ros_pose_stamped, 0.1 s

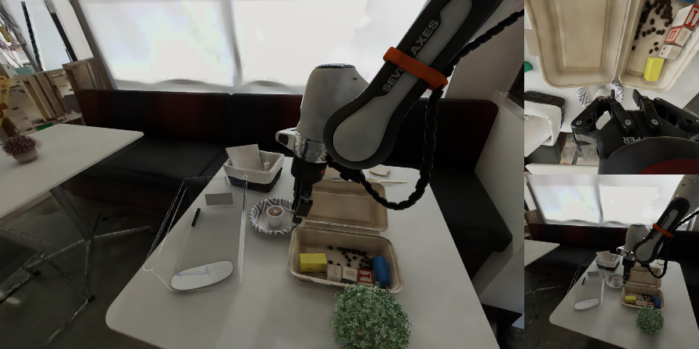R 574 14 97, 13 12 -98, -58 82 2, 44. Camera 335 399 518, 56 -62 -56, -77 -63 -7
pose: {position: {x: 0.5735, y: 0.0143, z: 0.0965}, orientation: {x: -0.301, y: 0.949, z: 0.039, w: 0.082}}
gripper: {position: 0.0444}

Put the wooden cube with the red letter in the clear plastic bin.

pose: {position: {x: 0.5170, y: 0.0179, z: 0.1085}, orientation: {x: -0.276, y: 0.959, z: 0.049, w: 0.046}}
gripper: {position: 0.0449}
